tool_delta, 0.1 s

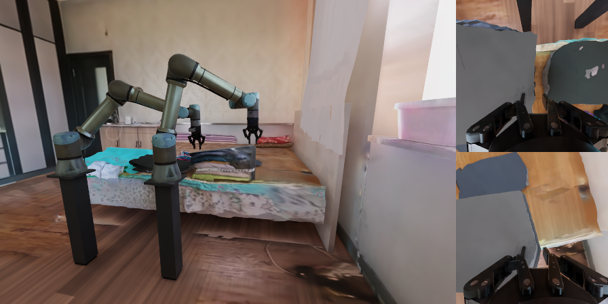R 170 174 1286, 5 99 11, 92 0 -39, 43. L -238 238 1456, 2 100 8, -97 0 26, 44. Camera 438, 0 18 98, 100 0 0

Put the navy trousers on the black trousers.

R500500504500500500501 L500500505500500500499
